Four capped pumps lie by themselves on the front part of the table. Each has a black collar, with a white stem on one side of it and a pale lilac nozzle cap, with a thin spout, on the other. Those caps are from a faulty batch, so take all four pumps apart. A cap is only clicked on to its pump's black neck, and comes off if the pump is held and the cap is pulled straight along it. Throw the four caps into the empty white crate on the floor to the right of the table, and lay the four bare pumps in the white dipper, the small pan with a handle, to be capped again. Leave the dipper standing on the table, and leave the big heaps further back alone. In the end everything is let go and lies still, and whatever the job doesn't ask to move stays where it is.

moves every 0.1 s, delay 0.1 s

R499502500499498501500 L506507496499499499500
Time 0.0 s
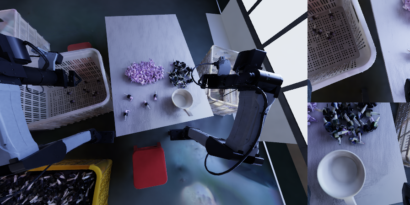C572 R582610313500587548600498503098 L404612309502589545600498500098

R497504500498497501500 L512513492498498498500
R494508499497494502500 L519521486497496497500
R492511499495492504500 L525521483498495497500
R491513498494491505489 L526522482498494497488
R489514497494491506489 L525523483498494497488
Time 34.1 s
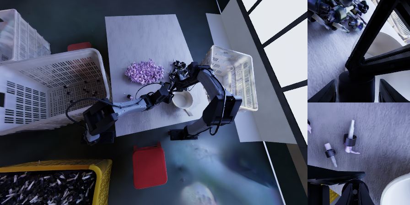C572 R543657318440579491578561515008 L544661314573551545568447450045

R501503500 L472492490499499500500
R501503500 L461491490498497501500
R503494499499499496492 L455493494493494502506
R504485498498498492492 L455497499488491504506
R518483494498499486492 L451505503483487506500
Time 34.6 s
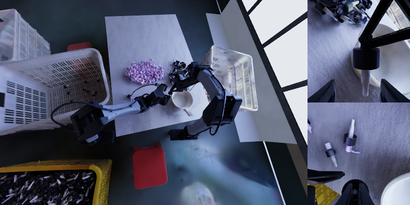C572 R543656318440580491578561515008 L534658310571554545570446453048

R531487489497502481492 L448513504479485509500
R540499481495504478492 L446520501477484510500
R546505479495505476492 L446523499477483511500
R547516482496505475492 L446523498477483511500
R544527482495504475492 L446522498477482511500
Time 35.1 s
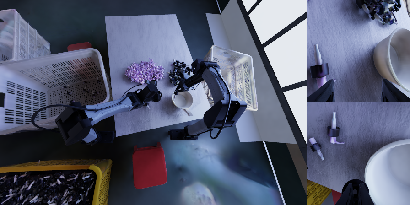C572 R553652316456590491589544512008 L519658312559568544580443479050

R536538485495500475492 L447521498477481510500
R530542492497497474492 L448518498478480510500
R523544499500495478492 L451514499479480509500
R517546503501495481492 L453510499480479508500
R512544505502497487492 L454508500482479507500
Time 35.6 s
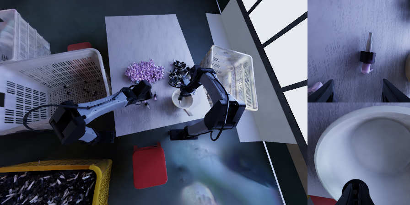C572 R563665310480597486597522511008 L501665312541584536587452513050

R509542506502498491492 L454509499482478507500
R507529506502499494492 L455509499482478508500
R506518507502499495492 L456508499482478508500
R505510505501500496492 L456510499482477508500
R504509502500500496492 L455515497481477509500
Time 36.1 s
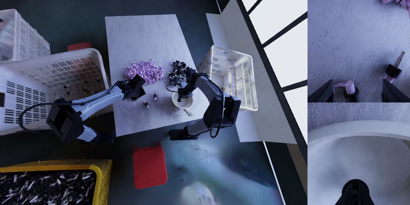C572 R565674311486598487598515513008 L487666315528592528581462544050

R504509500499500496492 L454519495480477510500
R504509499498500496492 L457521494480478510500
R503508498498499497492 L466519492484483508500
R502505498 L470518491485485508500
R501502499 L473515491486487507500
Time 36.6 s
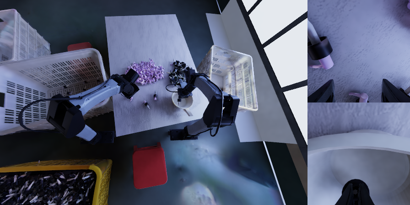C572 R566676311489599487598513513008 L475668316517597519569475568050

L474515492487487507500
L475514492488488507500
L480513490489491506500
L482512491490492506500
L482512492490492506500
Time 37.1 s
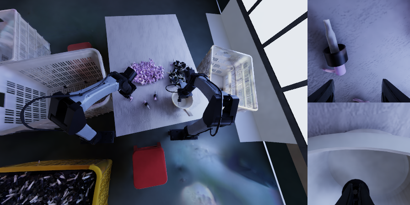C572 R566677311490599487598512514008 L470670317512598513560482578050

L480512492490492506500
L479512492490492506500
L480512491490493506500
R500500500500500500524 L484511491491494505500
R500500500500500500524 L487511490492496504500
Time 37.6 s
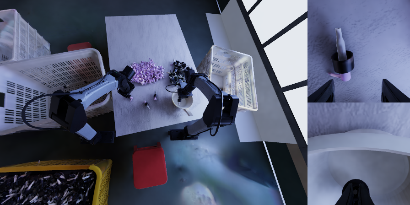C572 R566677311490599487598512514010 L466671317509599510555487583050

R500500500500500500518 L489510490493497504500
L489510490493498504500
L489510490493498504500
L489510490493498504500
L490509491494498504500
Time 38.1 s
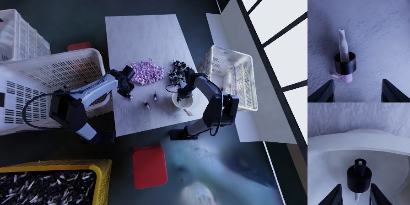C572 R566677311490599487598512514031 L466671317509599508554489584050

L493506493496499503500
L496504495498499502500
L497502497
L498502498
L498502498
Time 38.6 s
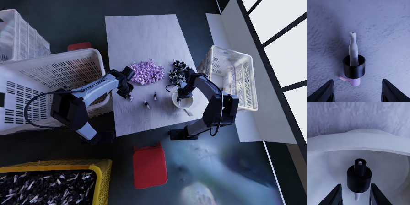C572 R566677311490599487598512514031 L464673315506600504552493585050

L498502498
L499501499
hold
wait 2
R500490500 L500506501
R500481500 L499513500
